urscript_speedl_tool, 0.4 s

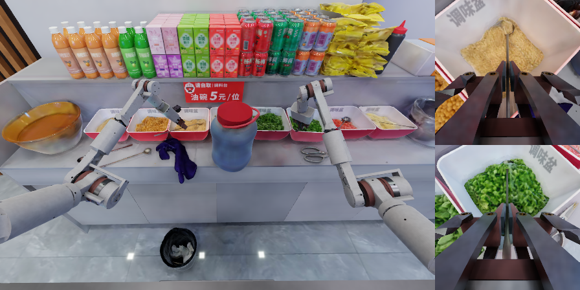R 411 584 704, 38 82 43, 75 0 -66, 5. L -167 593 718, 34 87 36, 73 0 -68, 6. Base. Head 0 46. Camera 1484, 0 71 70, 100 0 0

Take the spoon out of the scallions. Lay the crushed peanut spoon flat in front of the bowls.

speedl(in_tool([0.045, 0.012, -0.069, 0.00, 0.06, 0.01]), a=5) # right
rq_move(255) # right
speedl(in_tool([0.053, 0.008, -0.092, 0.01, 0.12, 0.02]), a=5) # left
rq_move(255) # left
set_base([0.000, 0.000, -0.002])
set_head([0.00, 0.00])
